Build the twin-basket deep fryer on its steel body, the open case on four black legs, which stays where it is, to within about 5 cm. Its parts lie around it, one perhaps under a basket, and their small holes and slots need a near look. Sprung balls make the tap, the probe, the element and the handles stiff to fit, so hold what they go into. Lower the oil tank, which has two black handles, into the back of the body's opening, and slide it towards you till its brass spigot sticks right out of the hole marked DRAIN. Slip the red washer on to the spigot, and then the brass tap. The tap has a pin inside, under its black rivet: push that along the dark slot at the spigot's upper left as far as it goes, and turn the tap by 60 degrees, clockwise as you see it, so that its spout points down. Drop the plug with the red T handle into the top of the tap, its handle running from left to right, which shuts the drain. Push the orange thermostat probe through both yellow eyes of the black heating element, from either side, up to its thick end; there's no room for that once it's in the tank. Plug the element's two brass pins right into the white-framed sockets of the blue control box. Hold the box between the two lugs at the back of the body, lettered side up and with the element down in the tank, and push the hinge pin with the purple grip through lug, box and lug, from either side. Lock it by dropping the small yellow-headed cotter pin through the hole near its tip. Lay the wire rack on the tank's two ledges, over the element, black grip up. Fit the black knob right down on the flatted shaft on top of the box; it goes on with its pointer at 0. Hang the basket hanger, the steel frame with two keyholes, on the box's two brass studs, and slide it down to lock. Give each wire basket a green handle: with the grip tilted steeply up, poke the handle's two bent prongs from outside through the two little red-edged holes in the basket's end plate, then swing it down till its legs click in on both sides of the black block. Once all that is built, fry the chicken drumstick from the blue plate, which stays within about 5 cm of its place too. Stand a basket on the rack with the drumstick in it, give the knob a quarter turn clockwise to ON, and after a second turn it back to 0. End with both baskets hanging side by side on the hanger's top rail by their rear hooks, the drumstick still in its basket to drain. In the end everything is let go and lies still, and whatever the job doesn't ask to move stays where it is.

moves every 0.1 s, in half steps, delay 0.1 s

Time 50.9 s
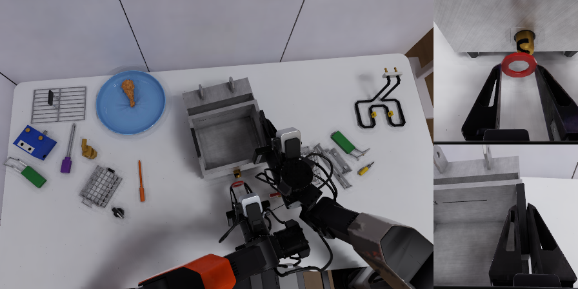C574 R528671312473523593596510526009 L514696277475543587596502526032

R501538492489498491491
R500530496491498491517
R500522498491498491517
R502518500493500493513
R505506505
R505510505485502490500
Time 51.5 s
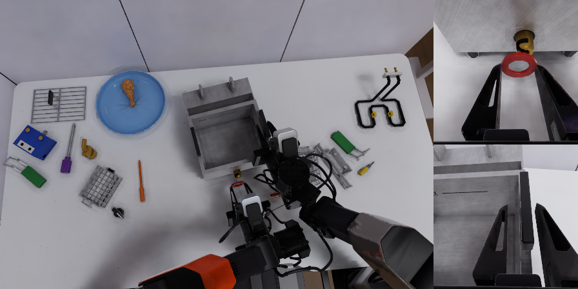C574 R528674311472528592596509527025 L514696277475543587596502526032

R505512505470500482500
R505504507468500480500
R507496509470502482500
R507502509468502482500
R507504509466502480500
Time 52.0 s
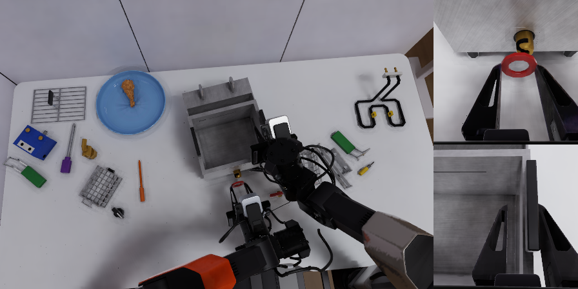C574 R527676310475556579596503528025 L514696277475543587596502526032

R507506511466502480500
R505510511466500480500
R505512511480502485500
R507512511493502493500
R509514505497502494500
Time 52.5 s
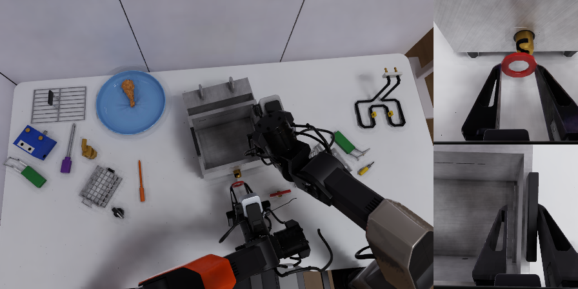C574 R527675311481572566596500528025 L514696277475543587596502526032

R510512503497502494500
R510512503499502494500
R510510503
R508506503
R504504500
